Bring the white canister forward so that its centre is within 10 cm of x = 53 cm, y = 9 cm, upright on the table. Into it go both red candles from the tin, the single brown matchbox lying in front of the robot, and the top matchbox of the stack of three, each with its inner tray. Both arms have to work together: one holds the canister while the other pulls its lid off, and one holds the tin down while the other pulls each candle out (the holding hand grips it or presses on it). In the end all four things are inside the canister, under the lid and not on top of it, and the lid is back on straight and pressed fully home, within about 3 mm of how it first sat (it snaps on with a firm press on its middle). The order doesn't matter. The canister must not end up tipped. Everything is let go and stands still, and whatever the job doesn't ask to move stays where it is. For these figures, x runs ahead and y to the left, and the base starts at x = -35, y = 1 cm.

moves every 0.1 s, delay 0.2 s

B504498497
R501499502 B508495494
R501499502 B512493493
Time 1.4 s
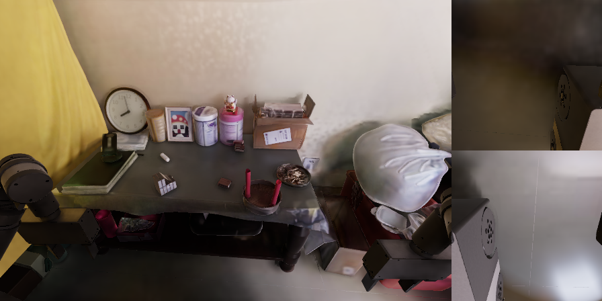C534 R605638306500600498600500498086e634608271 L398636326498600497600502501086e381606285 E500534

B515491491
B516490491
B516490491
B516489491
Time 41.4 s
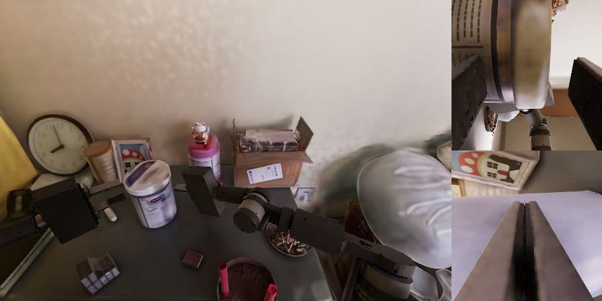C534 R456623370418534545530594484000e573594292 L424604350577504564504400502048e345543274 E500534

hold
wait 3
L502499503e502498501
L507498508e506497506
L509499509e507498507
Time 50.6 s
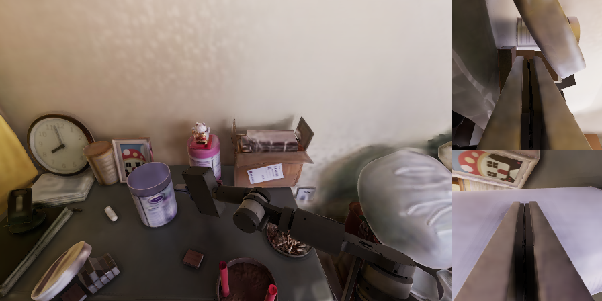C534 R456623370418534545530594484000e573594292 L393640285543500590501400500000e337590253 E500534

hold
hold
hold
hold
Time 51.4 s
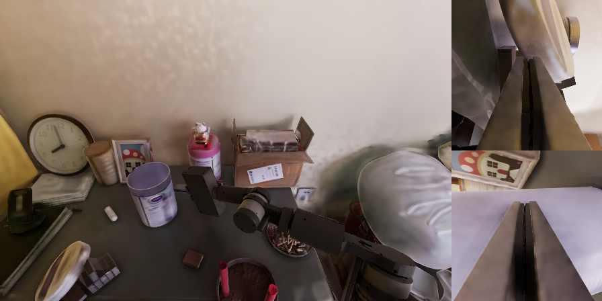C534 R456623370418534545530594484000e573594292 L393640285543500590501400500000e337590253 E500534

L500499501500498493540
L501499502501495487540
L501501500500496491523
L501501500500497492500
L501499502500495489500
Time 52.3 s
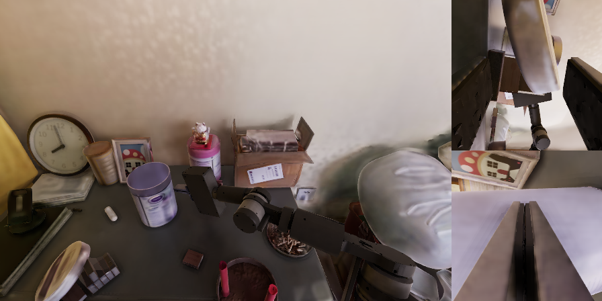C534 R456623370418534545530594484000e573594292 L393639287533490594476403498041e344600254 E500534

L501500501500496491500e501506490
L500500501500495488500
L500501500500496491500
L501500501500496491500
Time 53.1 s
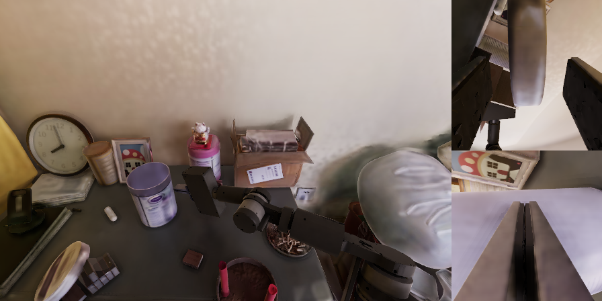C534 R456623370418534545530594484000e573594292 L393639288515480597448415490041e349609250 E500534

hold
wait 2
L501499505e499497502
L502497515e497493507
L502496517e497492508
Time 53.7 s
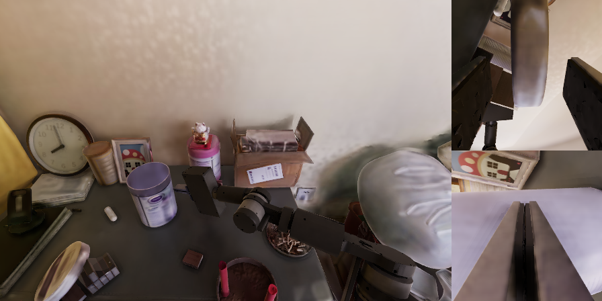C534 R456623370418534545530594484000e573594292 L393639288515480597447416490041e349609249 E500534

L501497509e498496504
L500499502
hold
hold
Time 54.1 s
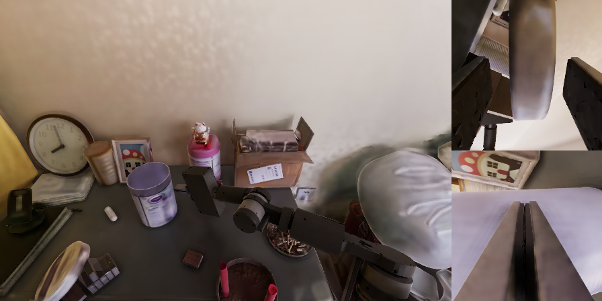C534 R456623370418534545530594484000e573594292 L394638293515480597447416491041e348607251 E500534

hold
L500500500500500500460
L500500500500500500460
L500500500500500500477
L500500500500500500477
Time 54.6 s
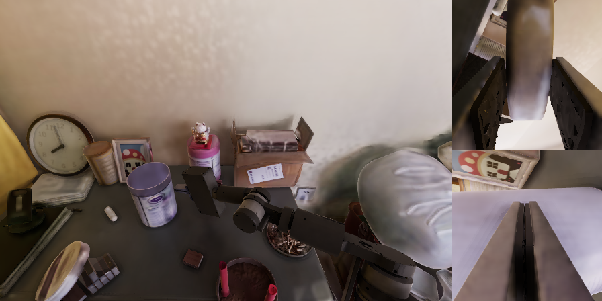C534 R456623370418534545530594484000e573594292 L394638293515480597447416491024e348607251 E500534

L500500500500500500477
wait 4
L500495500
L499491500
L499489500
L499489500
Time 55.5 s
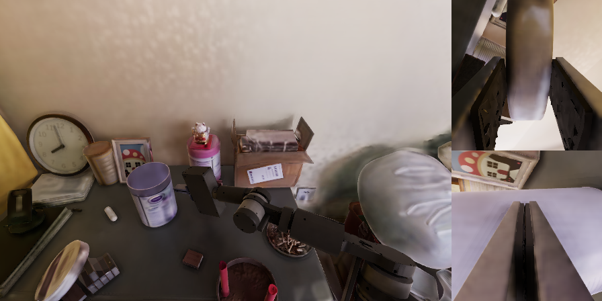C534 R456623370418534545530594484000e573594292 L394637293514480597447416490024e347606251 E500534

L499488500e490489492
L499488500500500502490e488487491
L500488499499502507490
L500487500499504510490
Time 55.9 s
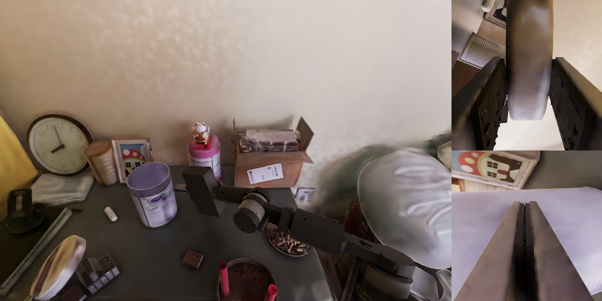C534 R456623370418534545530594484000e573594292 L393632293514480597447416490024e344602249 E500534

L500487500499505513490
L500488499499505515490
L500488499500505516490
L501487500500505516490
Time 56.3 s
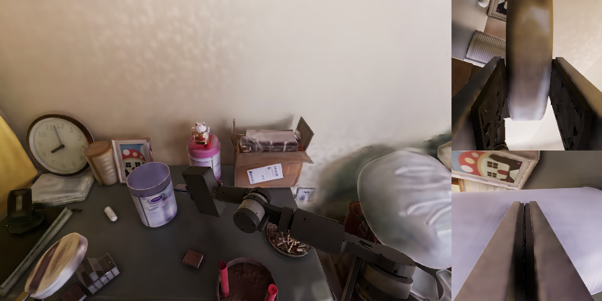C534 R456623370418534545530594484000e573594292 L394627293523485596462408495024e337591243 E500534

L501487500499506516490
L500488499499506516490
L499488499500505516490
L499488499500505516490
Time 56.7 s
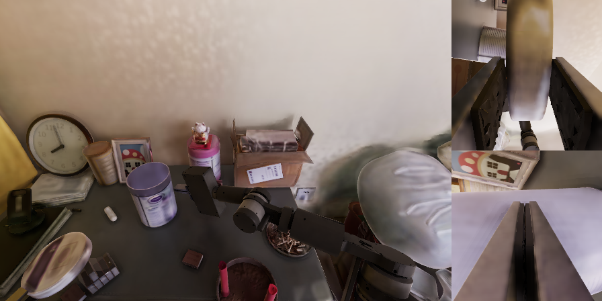C534 R456623370418534545530594484000e573594292 L394623292534494594484401499024e330575230 E500534

L499493499500503509490
hold
hold
hold
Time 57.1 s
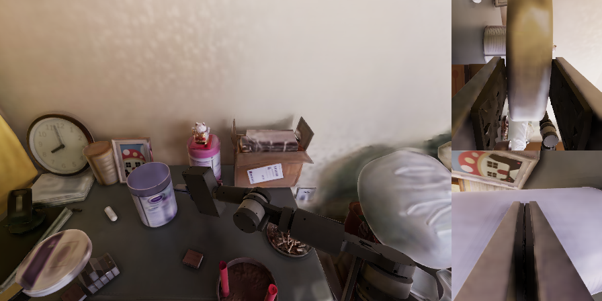C534 R456623370418534545530594484000e573594292 L394619292539500592500400500024e330562219 E500534

hold
R505496502 L506500499
R509494504 L512501498502501499490
R507496504 L509502498
R507496503 L509501498502501499490
R509494504 L512500498503501499490
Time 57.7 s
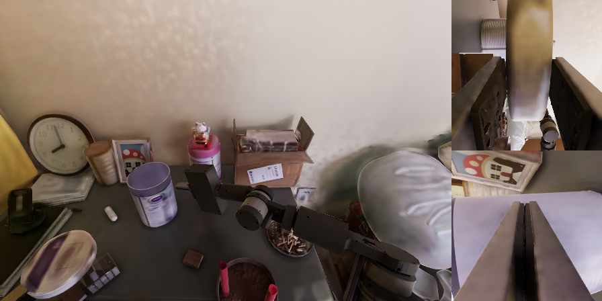C534 R458621371417533545529594483000e575594293 L398619291541498591500400498024e330565222 E500534

R507496504 L508500499
R502499501 L508500498502501499490
L512500497503501498490
L509500498
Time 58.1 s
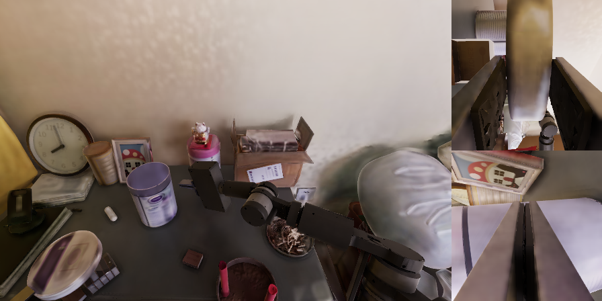C534 R461619372417533545529594483000e577594294 L402619291542494591498400495024e330570226 E500534

L509501499501501499490
L512501498502501499490
L508500498
L508500498502501499490
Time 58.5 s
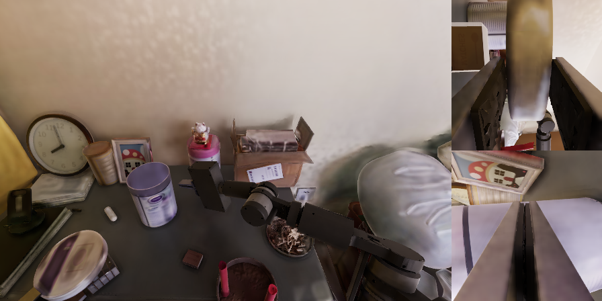C534 R461619372417533545529594484000e577594294 L406619290543490590496400491024e330575231 E500534

L512501498503501499490
L509501498
L509501498501501499490e503508500
L512500498502501499490e505512501
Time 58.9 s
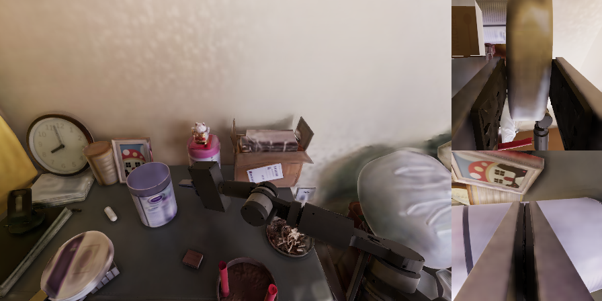C534 R461619372417533545529594484000e577594294 L410619289544487589495401488024e332581235 E500534

L508501498
L508501498501501499490
L512502498
Re497504497 L509501499501500499490
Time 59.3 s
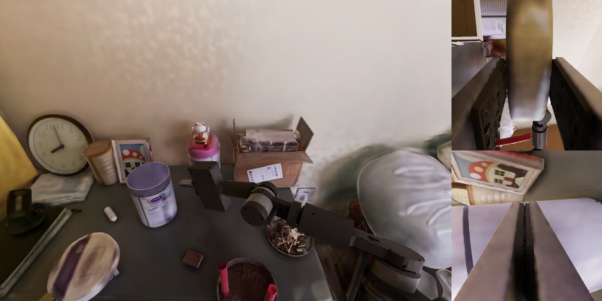C534 R461619372417533545529594484000e577594294 L414619288545485588494401486024e333585236 E500534

Re497504497 L509501499
L512501498502500499490
L508501498
L508501498e504508497
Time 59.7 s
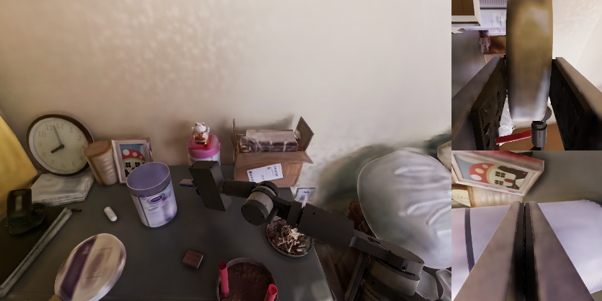C534 R461619372418533546529594484000e577594294 L418620288545483588493401484024e335590238 E500534

L512502498501500500490e506511497
L509502498
L508502499501500499490
L512502499
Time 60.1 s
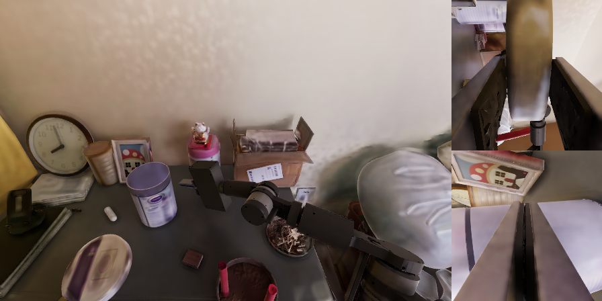C534 R461619372417533546529594484000e577594293 L422620287545481587492402483024e338595239 E500534

L509501499
L508501499
L511502498501500499490
L508502499
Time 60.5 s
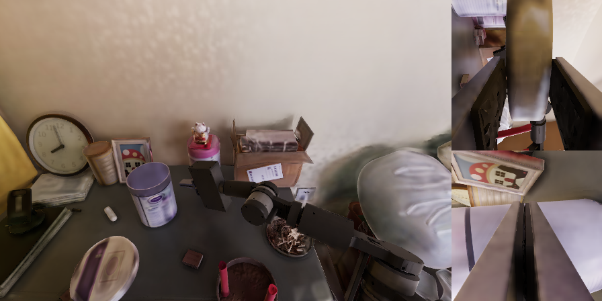C534 R461619372417533546529594484000e577595293 L426621287545480587491402482024e340599240 E500534

L509502499e505508495
L512502498501500500490e507511495
L508502498
L508502499
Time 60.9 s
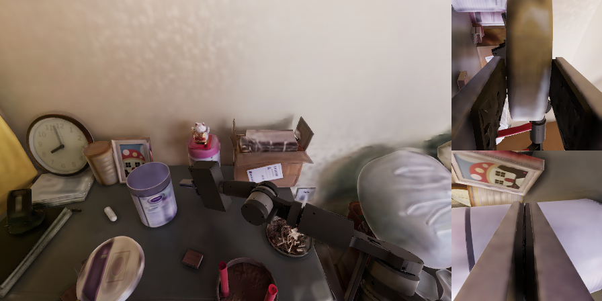C534 R461619372417533546529594484000e577595293 L430622286544478587490402480024e343603240 E500534

L512503499
L508502499
L507504499
L510507499499499501490
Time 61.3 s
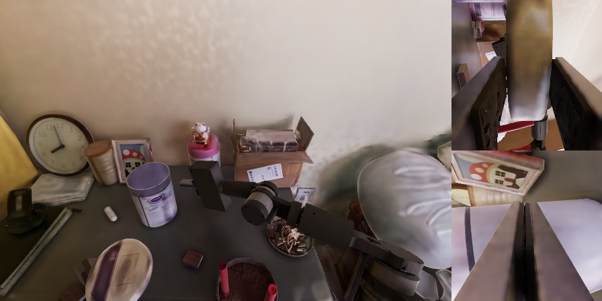C534 R461619372417533546529594484000e577595293 L434623286545478587490402480024e346607241 E500534

L508504499e505507493
L507506500498499500490e503505492
L508509500497499501490
L506506499
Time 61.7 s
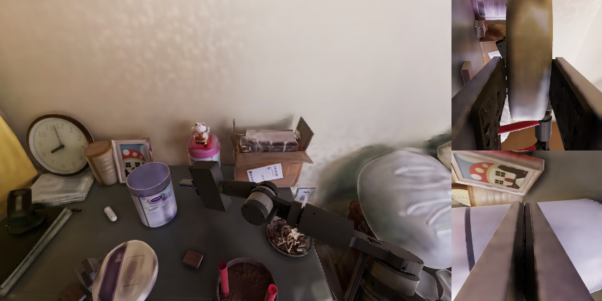C534 R461619372417533546529594484000e577595293 L437625286543479588492402481024e348610240 E500534

L504507500498500501490
L506511500496500502490
L504507500497500501490
L504508500497500501490
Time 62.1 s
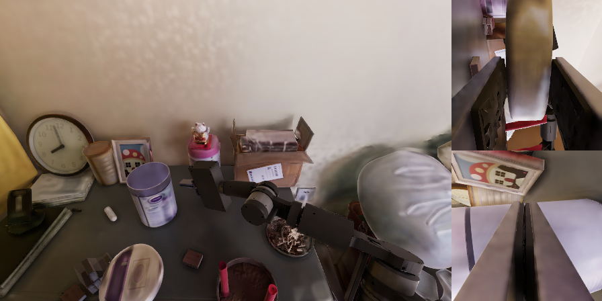C534 R461619372417533546529594484000e577595293 L439629286544483588493401485024e350612239 E500534

L505511501496500502490
L503508500497500502490e499500491
L502507500497500502490e499500490
L503510500496499502490
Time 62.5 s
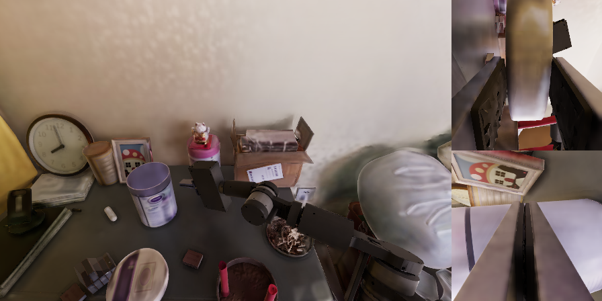C534 R461619372417533546529594484000e577595293 L441633286544489589496401490024e351613238 E500534

L503509500497499502490
L503508500497500501490
L503508500497500501490
L503507500497500501490
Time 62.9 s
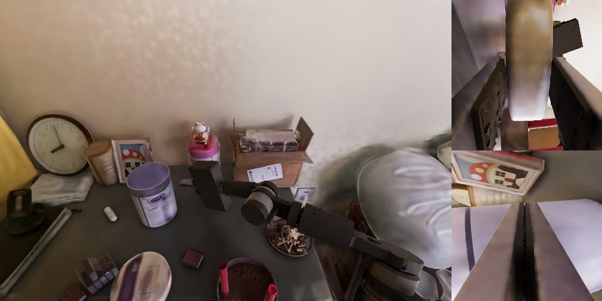C534 R461619372417533546529594484000e577595293 L442636286543494590498400494024e351613236 E500534

L502506500e499500492
L501505500499500501490e499500491
L501506499
L501505500
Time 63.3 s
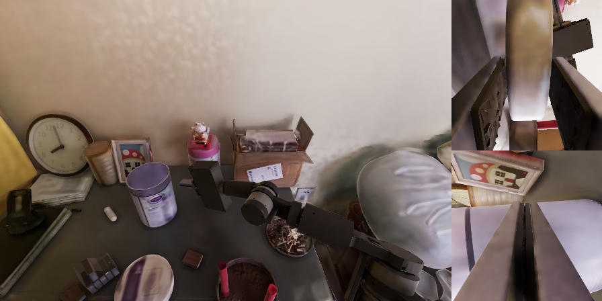C534 R461619372417533546529594484000e577595293 L443639286543498590500400498024e351614235 E500534

L501504500499500500490
L501504500
L500503500
L500503500
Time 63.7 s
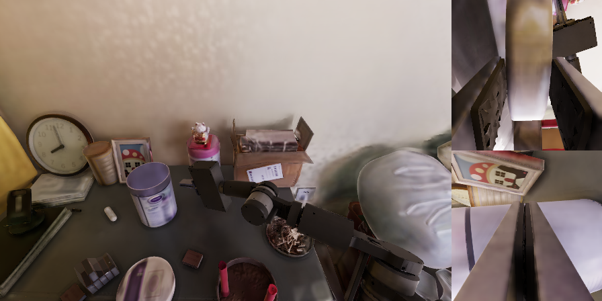C534 R461619372417533546529594484000e577595293 L444641286543499590500400499024e352614234 E500534

L500503500e500500493
L500503500e499499492
L500503499
L500502500
